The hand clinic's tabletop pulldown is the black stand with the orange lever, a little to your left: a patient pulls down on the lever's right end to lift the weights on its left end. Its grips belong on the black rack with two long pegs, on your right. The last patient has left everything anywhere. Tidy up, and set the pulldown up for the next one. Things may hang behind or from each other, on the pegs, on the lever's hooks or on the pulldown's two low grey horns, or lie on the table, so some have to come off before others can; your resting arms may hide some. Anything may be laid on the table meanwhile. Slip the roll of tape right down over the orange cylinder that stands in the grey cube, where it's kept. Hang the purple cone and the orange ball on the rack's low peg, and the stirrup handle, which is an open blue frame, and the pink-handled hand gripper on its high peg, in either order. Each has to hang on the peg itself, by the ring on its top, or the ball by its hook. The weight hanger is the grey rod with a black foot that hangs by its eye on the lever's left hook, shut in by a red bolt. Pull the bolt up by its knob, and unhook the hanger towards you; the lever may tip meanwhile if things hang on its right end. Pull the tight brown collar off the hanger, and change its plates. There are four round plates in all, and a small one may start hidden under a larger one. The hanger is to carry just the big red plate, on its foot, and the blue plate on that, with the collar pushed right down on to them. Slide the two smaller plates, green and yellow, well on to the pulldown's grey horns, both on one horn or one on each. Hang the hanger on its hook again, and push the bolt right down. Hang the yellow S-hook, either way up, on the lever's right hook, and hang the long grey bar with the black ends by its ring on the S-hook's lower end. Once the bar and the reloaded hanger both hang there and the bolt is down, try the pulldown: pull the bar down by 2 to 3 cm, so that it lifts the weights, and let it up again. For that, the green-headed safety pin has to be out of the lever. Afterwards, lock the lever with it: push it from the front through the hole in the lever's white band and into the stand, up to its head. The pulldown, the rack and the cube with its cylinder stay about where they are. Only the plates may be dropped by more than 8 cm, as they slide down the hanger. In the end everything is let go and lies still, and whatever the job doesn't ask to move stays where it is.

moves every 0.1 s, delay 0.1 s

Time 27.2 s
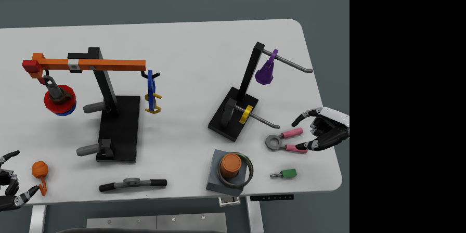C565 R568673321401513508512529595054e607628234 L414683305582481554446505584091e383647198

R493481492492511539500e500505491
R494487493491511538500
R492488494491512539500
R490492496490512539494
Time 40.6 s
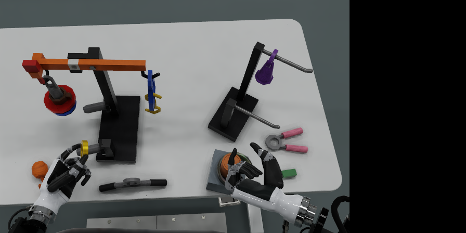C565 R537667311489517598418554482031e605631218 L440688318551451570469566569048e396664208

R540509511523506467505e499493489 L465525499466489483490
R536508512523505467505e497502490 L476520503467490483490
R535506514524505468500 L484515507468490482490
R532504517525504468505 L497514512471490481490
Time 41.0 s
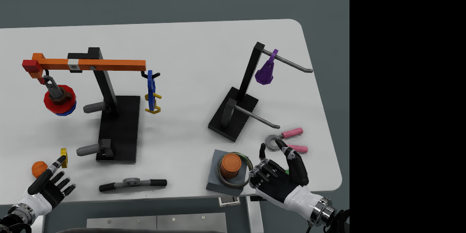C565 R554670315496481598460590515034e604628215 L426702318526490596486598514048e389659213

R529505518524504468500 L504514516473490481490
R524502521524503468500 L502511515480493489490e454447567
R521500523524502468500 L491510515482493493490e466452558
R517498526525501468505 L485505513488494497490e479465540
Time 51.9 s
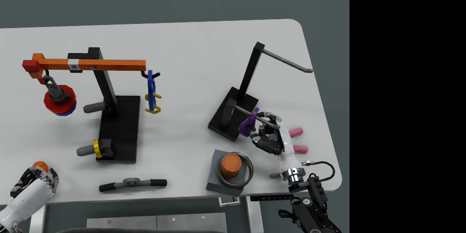C565 R547697340423460550554502584023e582670232 L409717310479568570595497531061e375644223

R494508504e487508504 Le508511485
R500506502500500501527 L502506494
R501500502501500500527 L501503497
R501499501501500500517
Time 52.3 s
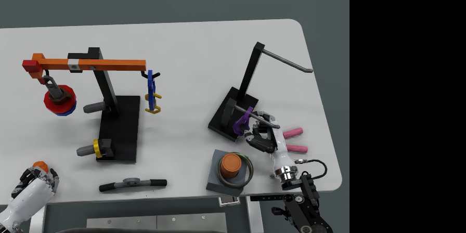C565 R544699341423460550554502584036e578672234 L409718310479569569594494534061e377647220

R501498501501500500505
hold
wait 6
R510499495
R519498489
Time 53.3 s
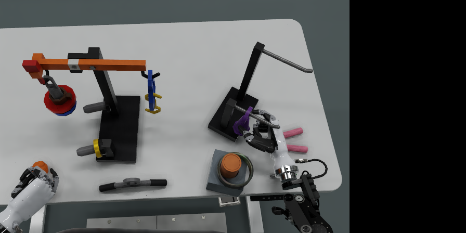C565 R545699341423460549553501585039e580671233 L409718310479569569594494534061e377647219

R524501488497496489510
R524502489495491479510
R524504494495486469516
R521508497493484463513
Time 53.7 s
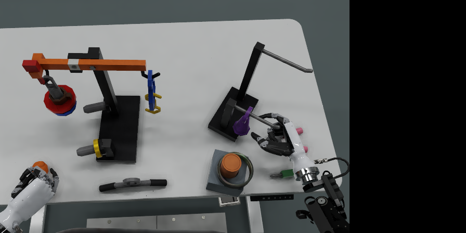C565 R555700337410485541542494590050e589662233 L409718310479569569594494534061e377647219

R523510500493485460516
R525511500493485460511
R530515500493485461513
R534517501493484461510
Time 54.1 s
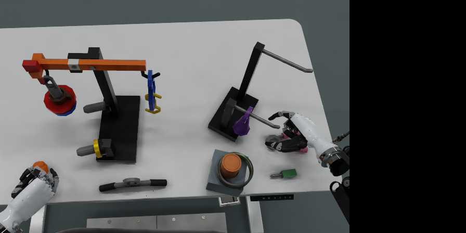C565 R565706336411542519515488598065e599649239 L409718310479569569594494534060e377647219

R536519502493485464506
R536519503494486467500
R526514503496490476500
R515508502498494486500
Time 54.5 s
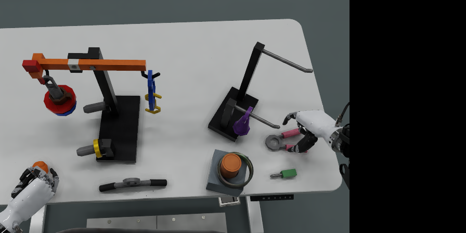C565 R579713336438578498492497600069e601642247 L409718310479569569594494534060e377647219

R507504501499497494500
R502502500
hold
R499502499
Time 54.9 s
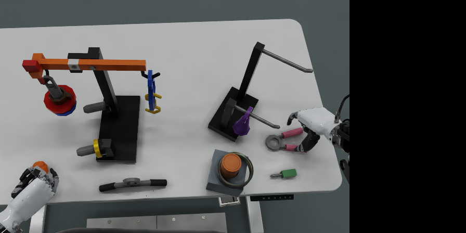C565 R581714337442582496489498599069e601641249 L409718310479569569594494534060e377647219

R499502499
R499502499
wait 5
R500509500500501500500
R499517499500502500500
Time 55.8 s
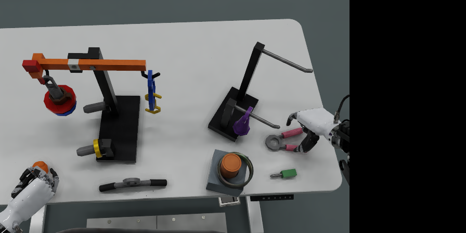C565 R581715337442582496490498599069e600642249 L409718310479569569594494534060e377647219

R498519498
R498516499
R500509500500501500460
R499503500500500500460
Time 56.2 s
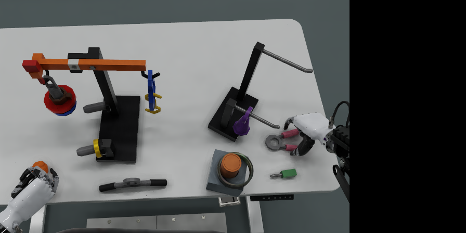C565 R580722336442582496491498600057e599645250 L409718310479569569594494534060e377647219

R500500500500500500460
R499499500500500500460
R499499500500500500460
R500489500
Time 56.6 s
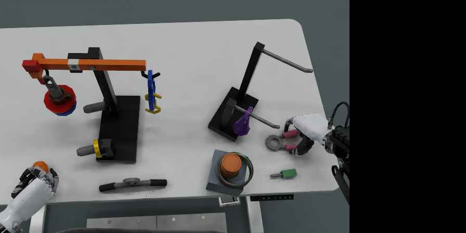C565 R580722336443582496491498600057e599644250 L409718310479569569594494534060e377647219

R501479500
R502476502
R501479501
R501487501
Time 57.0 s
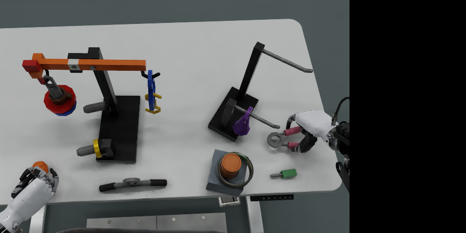C565 R580715336442582496491499600057e601642249 L409718310479569569594494534060e377647219

R501494501
hold
hold
hold
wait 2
